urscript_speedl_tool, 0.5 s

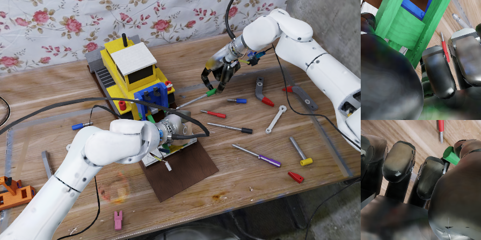R 109 768 635, -30 82 -49, 45 -33 -83, 14, tips 54 -142 239, 54 -166 239, 48 -134 149, 70 -130 139, 78 -143 115. L -38 780 483, -30 78 54, 88 1 47, 66, tips -33 120 243, -35 198 243, -7 148 143, 14 148 139, 24 161 123. Camera 893, 0 83 56, 100 0 0

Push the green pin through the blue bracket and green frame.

speedl(in_tool([0.000, 0.000, 0.000, 0.00, 0.00, 0.00]), a=5) # right
rq_move(255) # right
set_thumb([0.000, 0.000, 0.000]) # right
set_index([0.000, 0.000, 0.000]) # right
set_middle([0.000, 0.000, 0.000]) # right
set_ring([0.000, 0.000, 0.000]) # right
set_little([0.000, 0.000, 0.000]) # right
speedl(in_tool([0.005, 0.000, 0.005, 0.00, 0.00, 0.00]), a=5) # left
rq_move(194) # left
set_thumb([0.000, 0.000, 0.000]) # left
set_index([0.000, 0.000, 0.000]) # left
set_middle([0.000, 0.000, 0.000]) # left
set_ring([0.000, 0.000, 0.000]) # left
set_little([0.000, 0.000, 0.000]) # left
